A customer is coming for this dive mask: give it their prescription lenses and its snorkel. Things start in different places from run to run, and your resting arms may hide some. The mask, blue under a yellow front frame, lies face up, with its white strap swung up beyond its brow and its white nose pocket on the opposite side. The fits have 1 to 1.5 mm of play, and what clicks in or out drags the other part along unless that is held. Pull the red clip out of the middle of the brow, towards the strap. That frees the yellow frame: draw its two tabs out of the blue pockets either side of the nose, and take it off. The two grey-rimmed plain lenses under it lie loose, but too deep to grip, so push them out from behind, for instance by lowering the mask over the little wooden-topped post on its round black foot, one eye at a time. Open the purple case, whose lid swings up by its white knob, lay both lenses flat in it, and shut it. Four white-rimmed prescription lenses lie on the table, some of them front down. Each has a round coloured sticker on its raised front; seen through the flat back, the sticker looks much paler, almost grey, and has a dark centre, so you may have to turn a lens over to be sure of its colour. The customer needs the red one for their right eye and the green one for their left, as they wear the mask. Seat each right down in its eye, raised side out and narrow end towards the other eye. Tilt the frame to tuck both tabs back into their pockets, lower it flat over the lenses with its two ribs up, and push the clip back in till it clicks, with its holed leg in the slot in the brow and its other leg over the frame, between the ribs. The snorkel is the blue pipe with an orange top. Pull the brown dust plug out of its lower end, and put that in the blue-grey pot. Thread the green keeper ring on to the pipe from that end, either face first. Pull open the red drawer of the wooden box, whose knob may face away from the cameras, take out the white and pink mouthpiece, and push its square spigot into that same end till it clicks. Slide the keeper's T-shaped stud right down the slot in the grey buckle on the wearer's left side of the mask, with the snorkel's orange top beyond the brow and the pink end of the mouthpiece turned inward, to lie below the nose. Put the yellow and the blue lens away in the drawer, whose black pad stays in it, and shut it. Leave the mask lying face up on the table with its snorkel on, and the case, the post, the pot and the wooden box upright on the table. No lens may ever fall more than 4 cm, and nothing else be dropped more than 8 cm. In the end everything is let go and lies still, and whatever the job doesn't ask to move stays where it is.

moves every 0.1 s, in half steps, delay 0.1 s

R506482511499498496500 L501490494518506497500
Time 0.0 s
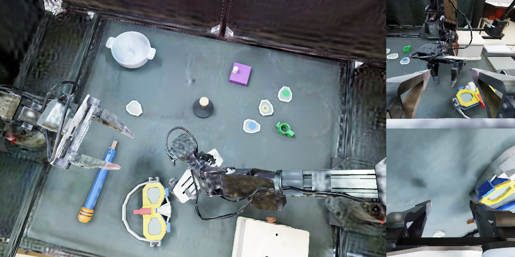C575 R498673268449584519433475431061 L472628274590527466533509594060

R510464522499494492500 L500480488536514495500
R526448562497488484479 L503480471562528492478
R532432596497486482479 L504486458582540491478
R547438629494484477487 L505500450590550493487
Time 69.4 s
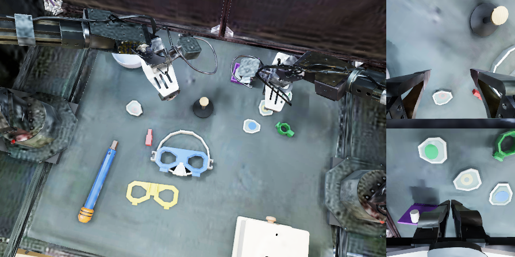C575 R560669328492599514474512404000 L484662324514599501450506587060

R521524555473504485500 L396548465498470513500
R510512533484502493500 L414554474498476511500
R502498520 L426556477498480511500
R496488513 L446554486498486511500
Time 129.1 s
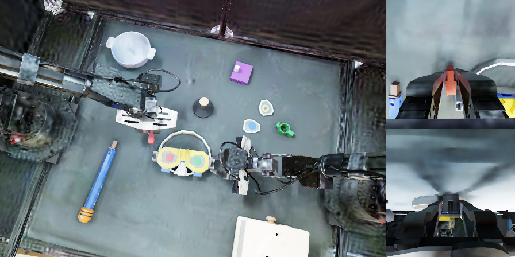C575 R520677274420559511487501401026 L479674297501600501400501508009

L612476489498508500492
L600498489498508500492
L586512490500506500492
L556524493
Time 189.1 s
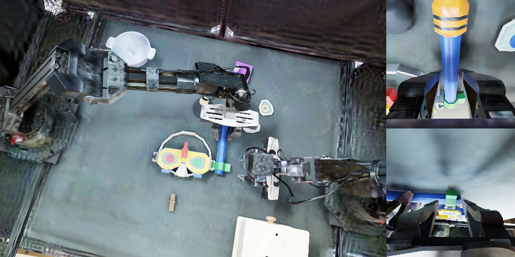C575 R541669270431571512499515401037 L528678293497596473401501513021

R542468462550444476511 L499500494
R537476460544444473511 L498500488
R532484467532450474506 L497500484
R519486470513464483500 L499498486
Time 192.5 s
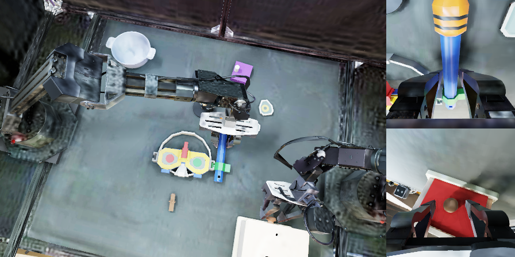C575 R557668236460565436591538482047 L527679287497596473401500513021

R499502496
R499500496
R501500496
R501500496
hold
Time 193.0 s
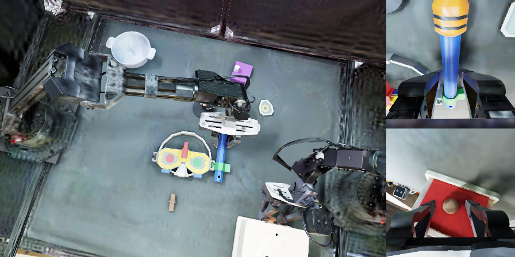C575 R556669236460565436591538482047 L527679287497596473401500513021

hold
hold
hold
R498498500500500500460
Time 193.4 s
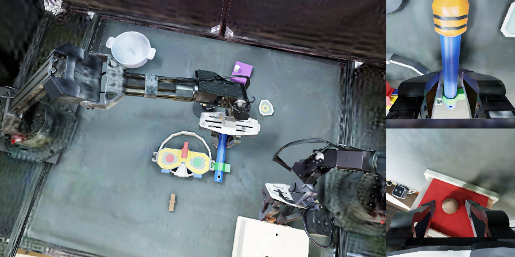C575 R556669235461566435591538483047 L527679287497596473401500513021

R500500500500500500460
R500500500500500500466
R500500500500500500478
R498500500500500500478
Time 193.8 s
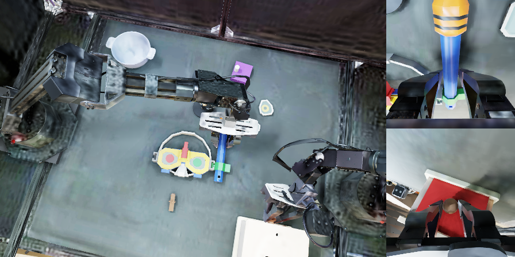C575 R556669235461565435591538483023 L527679287497596473401500513021

R500500500500500500478
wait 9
R504500520
R506500540 L498502500
R509500555
R508500562 L498502500
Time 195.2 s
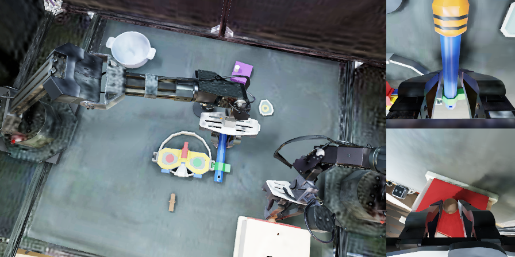C575 R558669239461565435591538484023 L528679287497596473401501513021

R508500562
R510500561 L498504498
R508500564 L498504498
R510500563
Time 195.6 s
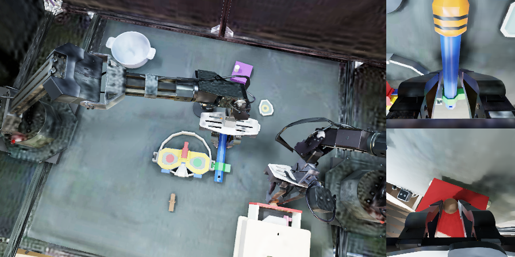C575 R559669248461565435591538484023 L528679287497596473401501513021

R509500557
R508500553
R506500544
R505500538
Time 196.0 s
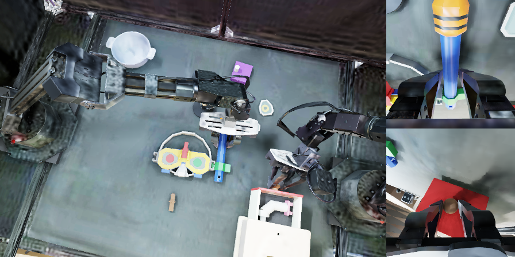C575 R561669257461565435591538484023 L528679287497596473401501513021

R501500526 L498504502
R499500516
R498500511
R498500509 L498504502
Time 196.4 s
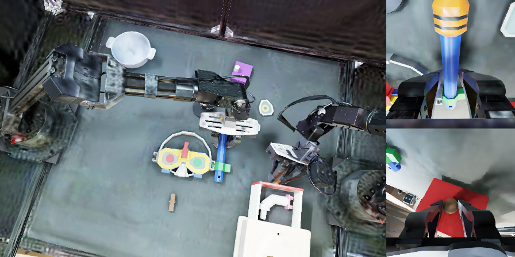C575 R561669260461565435591538484023 L528679287497596473401501513021

R498500509
R499500506
R499500506
R499500504
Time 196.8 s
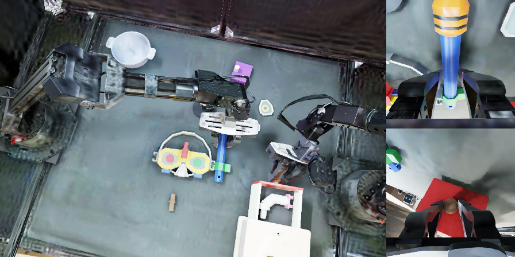C575 R562669260461565435591538484023 L528679287497596473401501513021

R499500504
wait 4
R498500500502500498516
R498500500502500498516
R500500498500500500514
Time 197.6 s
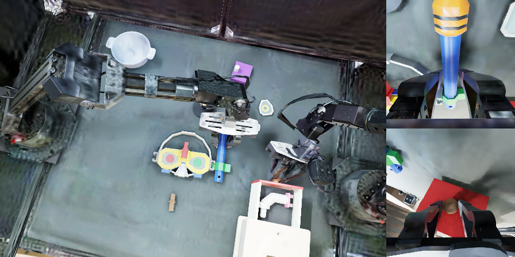C575 R561669261461565435591538483030 L528679287497596473401501513021

R503500493
R503500493
R503500493
R503500495
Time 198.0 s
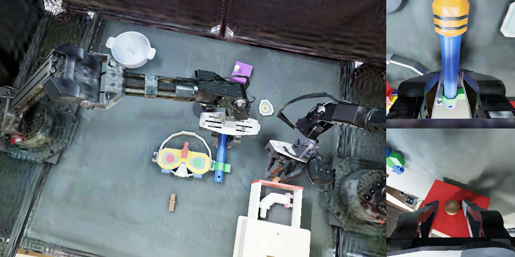C575 R561669261461565435591538483037 L528679287497596473401501513021

R503500495
R503502495
R507484503
R510464512
R514436522506496501500
R515418534511492502500
R509428517534466506500
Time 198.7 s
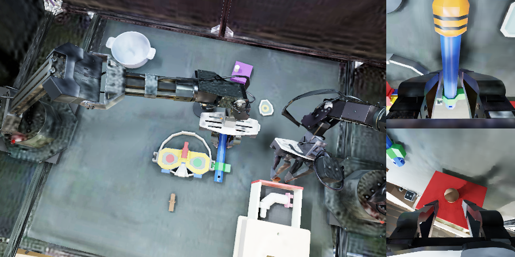C575 R564660263463566435592538486037 L528679287497596473401501513021

R501446496555442510500
R494462477567426512492
R490472469572422513492
R487478472572424515494
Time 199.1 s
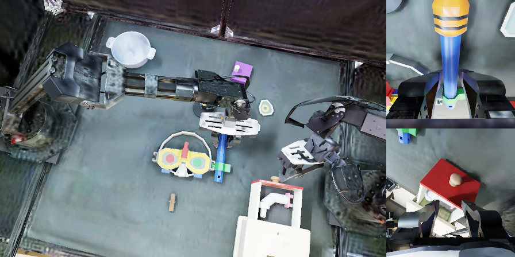C575 R566654260483585451585538536031 L528679287497596473401501513021

R484480470570424515500
R482484471570424515500
R480486469570424517500
R478492470570424517500
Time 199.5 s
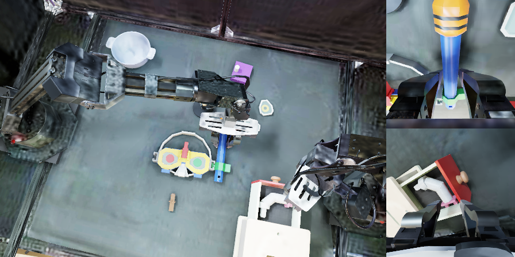C575 R565653254493598484554517583030 L528679287497596473401501513021

R478496470568422517500
R482510479549444513500
R488522490530466509500
R490518502513486504500
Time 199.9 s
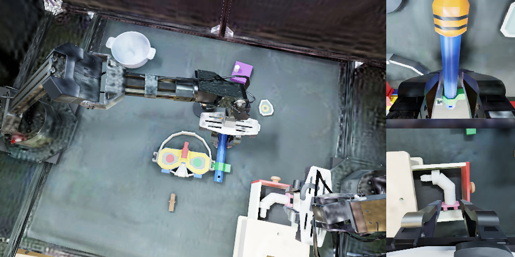C575 R563654250486598511520492598030 L528679287497596473401501513021

R492510501507494503500
R494504499
R496502499
R496502499
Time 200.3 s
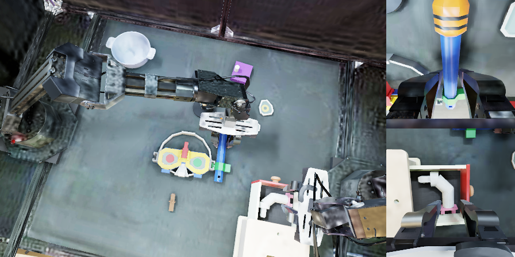C575 R563656251485598514519489598030 L528679287497596473401501513021

R494500499
R496500499
hold
hold
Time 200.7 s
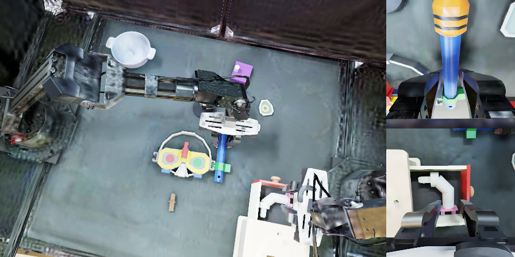C575 R563656251485598514518489598030 L528679287497596473401501513021

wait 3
R498510500
R498524500
R500532500
R502538502
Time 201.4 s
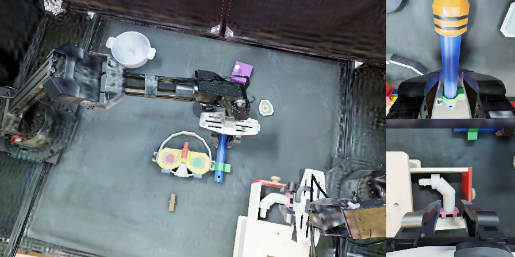C575 R562658251484598514518489598030 L528679287497596473401501513021

R504538501
R504538499
R506526501
R506514501
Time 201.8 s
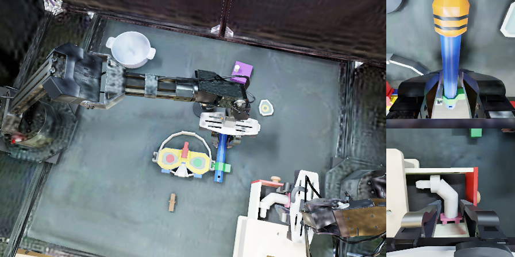C575 R561664250484598514518489598030 L528679287497596473401501513021

R506506501
R506506501
R507506503
R508506500
R504502501
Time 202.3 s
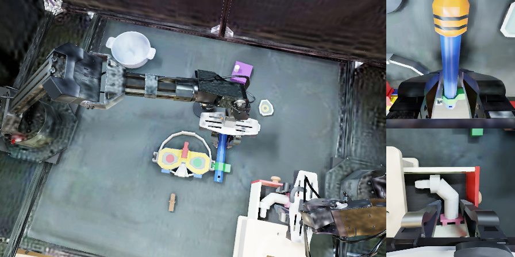C575 R562665251485598514518489598030 L528679287497596473401501513021

hold
hold
hold
R500498500498500500470
R500498500498500500470
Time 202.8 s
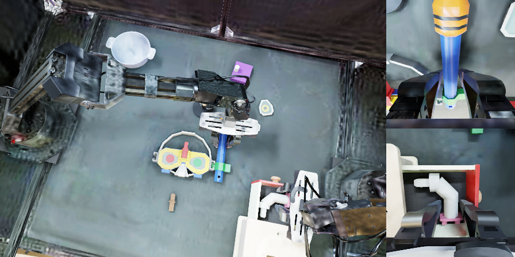C575 R562665251485598514518489598021 L528679287497596473401501513021

R500500500500500500479
R498498502500500500479
R498498500500500500480
R498500500
R498476502
R498452502
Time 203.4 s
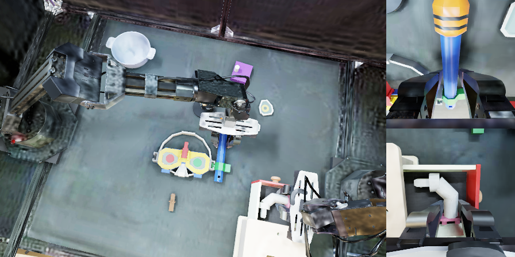C575 R563664251485598514517489598021 L528679287497596473401501513021

R494416499498508500490
R489392498498516502490
R471404497496554501490
R454426494494590501490
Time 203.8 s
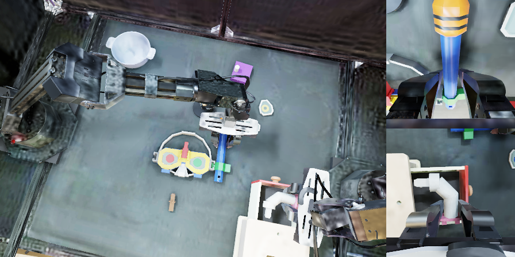C575 R561649251487598515531489594021 L528679287497596473401501513021

R440456493494606501490
R433472490496608501490
R429484491494608501490
R429492489494608501490
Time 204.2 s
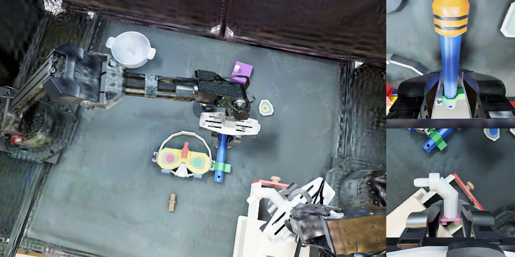C575 R551644249499598518585491552021 L528679287497596473401501513021

R427502491494608501490
R427508491492610501490
R425516492492610501490
R425520490492610501490
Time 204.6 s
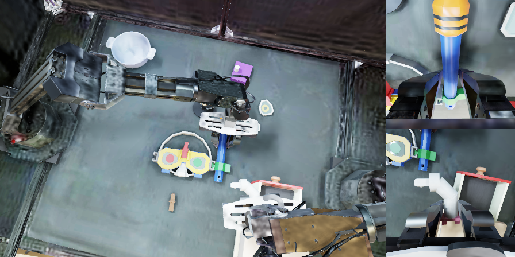C575 R539647248510599513599492485021 L528679287497596473401501513021

R425528490492610501490
R423532490493610503490
R423542490493610505490
R423550490493612505490
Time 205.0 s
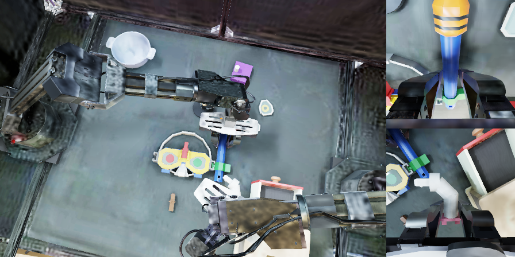C575 R527654247517599503565491425021 L528679287497596473401501513021

R427562491493604505490
R433572492493598505490
R446568494493578507490
R456558494495558507490
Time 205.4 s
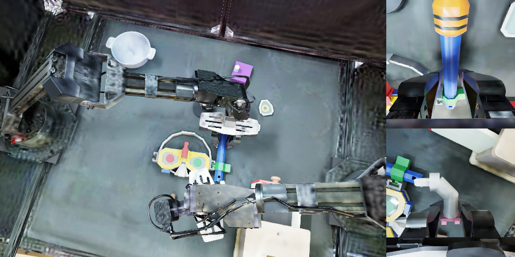C575 R517669246515599492510490401021 L528679287497596473401501513021

R469542496497536507490
R479534496497520507490
R487516496499510506490
R493502497499506504490
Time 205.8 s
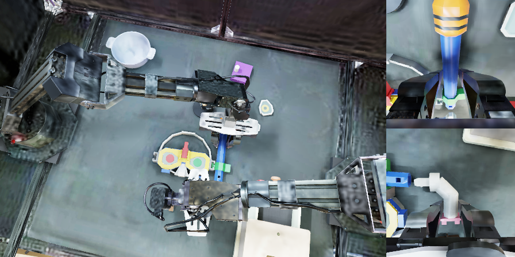C575 R514676245511599489494490401021 L528679287497596473401501513021

R496492499
R496492499
R496492499
R496492501
R496492501
R498494500
R498494500
R498494500
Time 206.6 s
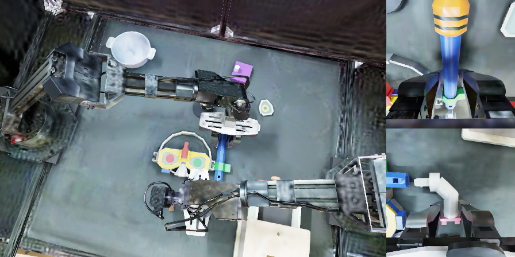C575 R513677245510599489493489401021 L528679287497596473401501513021

R496492501
R496492501
R498492498
R498494498
R498496498
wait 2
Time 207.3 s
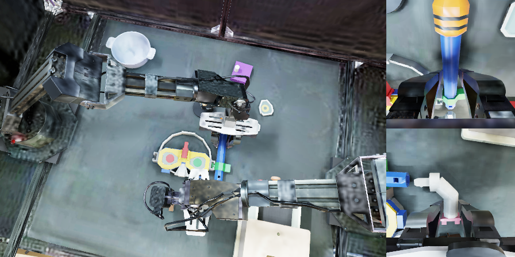C575 R513676245510599489493489401021 L528679287497596473401501513021

hold
R500504502
R501508504500500498490
R503514506499502496490
R505518507499502494490
R506522509501502494490
R506528509500502492490
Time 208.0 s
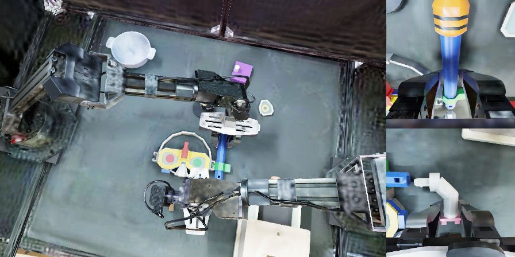C575 R513676246510599488492489401021 L528679287497596473401501513021

R505526507501502494490
R505522505
R503516506
R503516504
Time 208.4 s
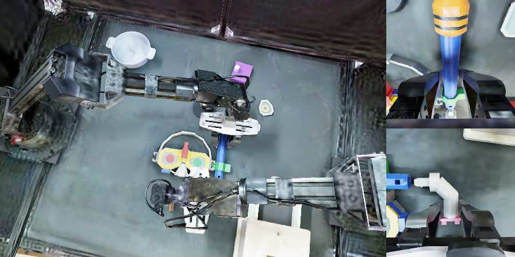C575 R514677246511599488491489401021 L528679287497596473401501513021

R505518505
R505518503
R503514504
R502508502
R500504502
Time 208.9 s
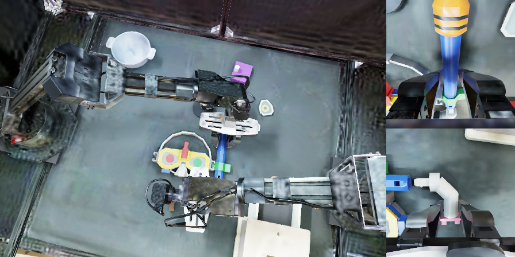C575 R514679247513599488491490401021 L528679287497596473401501513021

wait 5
R500502500
hold
hold
R499502504
R500502508
R498500511500502500490
R500500512
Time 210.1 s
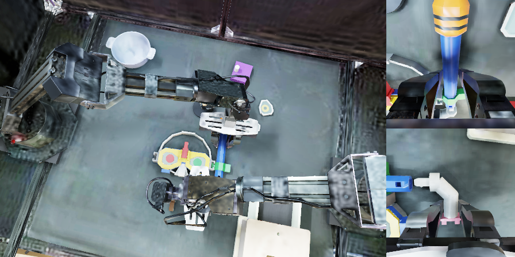C575 R514680248513598488490490401021 L528679287497596473401501513021

R501500514
R501498514
R503500516
R503498518502500498490
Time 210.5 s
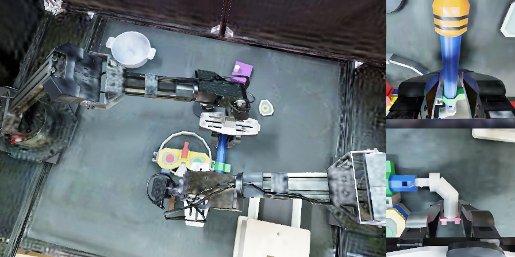C575 R514680250513598488489489401021 L528679287497596473401501513021

R503498516
R503500514
R502500512
R502500510
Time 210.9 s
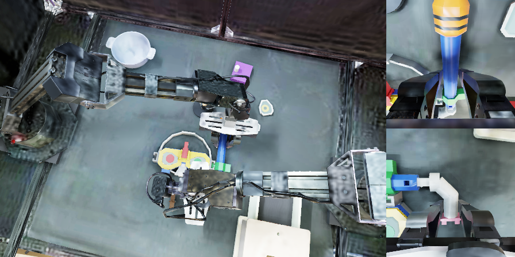C575 R514680250513598488489489401021 L528679287497596473401501513021

R502500510
R502500510
R503502506
R501500504
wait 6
R498500502
R496502503500500502490
